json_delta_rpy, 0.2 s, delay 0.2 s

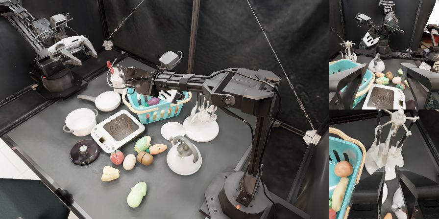R 126 -147 208, 71 -34 -62, -30 -94 17, 22. L 3 170 295, 0 -100 -3, -100 0 9, 70. Camera -362 -452 730, 55 43 -72, 61 -79 0

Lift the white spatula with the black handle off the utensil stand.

{"right": {"position": {"x": 4.9, "y": 0.4, "z": -5.5}, "rotation": {"roll": -1.9, "pitch": -5.7, "yaw": -5.3}, "grip": 0.29}}
